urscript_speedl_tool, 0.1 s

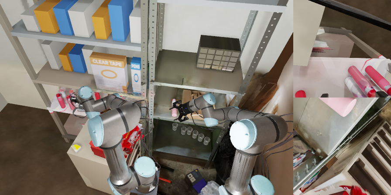R 182 1148 891, -65 74 18, 34 50 -80, 76. L -466 1101 961, -38 81 45, -92 -37 -11, 60. Camera 1297, 0 74 68, 100 0 0

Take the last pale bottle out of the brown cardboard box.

speedl(in_tool([0.096, 0.012, 0.105, -0.47, 0.53, -0.72]), a=5) # right
rq_move(33) # right
speedl(in_tool([0.000, 0.000, 0.000, 0.00, 0.00, 0.00]), a=5) # left
rq_move(80) # left
